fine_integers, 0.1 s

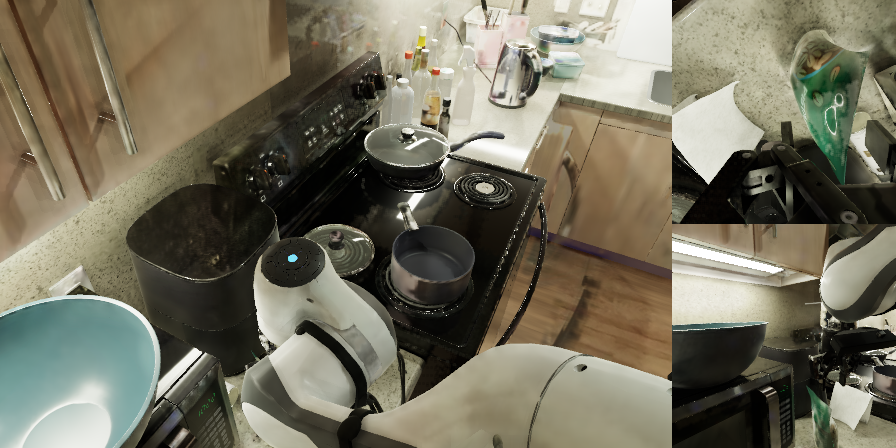R 455 141 228, 20 -13 -97, 36 93 -5, 57. Camera 110 444 923, 49 -59 -64, -77 -64 0
45542,14090,22821,5333,28673,-1342,5719

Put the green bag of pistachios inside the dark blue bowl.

48450,15545,18758,5185,28843,-535,5655
